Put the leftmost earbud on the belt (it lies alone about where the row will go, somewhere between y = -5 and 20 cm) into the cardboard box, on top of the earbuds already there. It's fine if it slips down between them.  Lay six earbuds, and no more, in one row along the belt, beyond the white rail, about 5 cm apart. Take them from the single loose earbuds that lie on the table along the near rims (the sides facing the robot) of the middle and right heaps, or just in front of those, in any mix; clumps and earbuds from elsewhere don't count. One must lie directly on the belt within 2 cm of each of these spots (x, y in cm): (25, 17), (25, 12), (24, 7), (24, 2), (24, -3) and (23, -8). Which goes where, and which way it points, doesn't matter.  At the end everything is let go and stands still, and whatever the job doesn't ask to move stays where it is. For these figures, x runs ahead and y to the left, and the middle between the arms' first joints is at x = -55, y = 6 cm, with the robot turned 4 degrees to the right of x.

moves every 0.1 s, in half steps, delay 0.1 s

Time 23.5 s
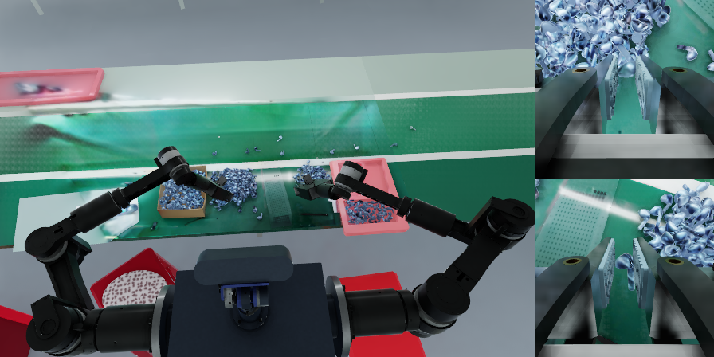C556 R524766420474578557591500542015 L456762409523590538583502445015

R441496613508500504500 L480494629514472497500
R441502615506500504500 L478498631512472497500
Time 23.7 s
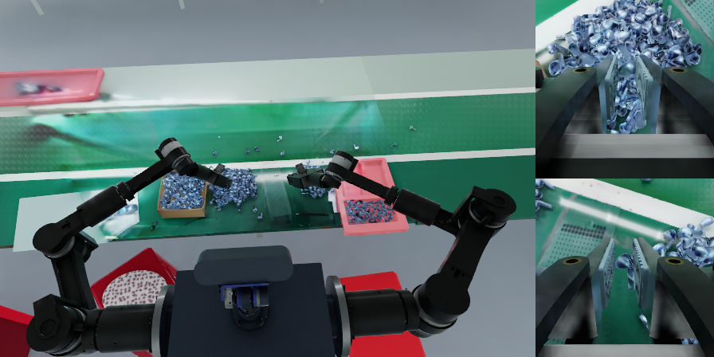C556 R518765433473576559591500541015 L454761424520587545589503454015

R441506613506500502500 L480498629512474495500
R441518607506500502500 L482514625514474493500
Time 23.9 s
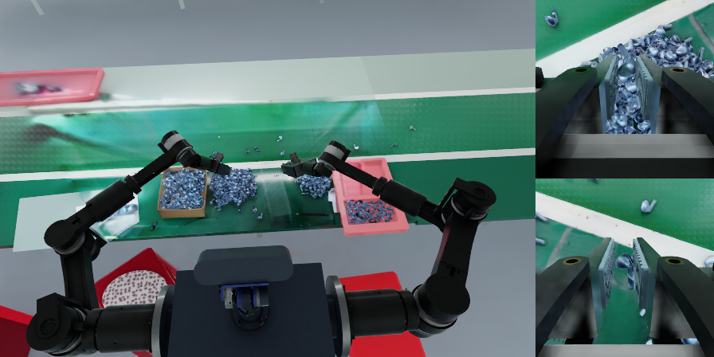C556 R512765446472574561591500541015 L451760438516585551593503464015

R442526605506500504500 L481532621514474493500
R444534601506500504500 L486558601512480495500
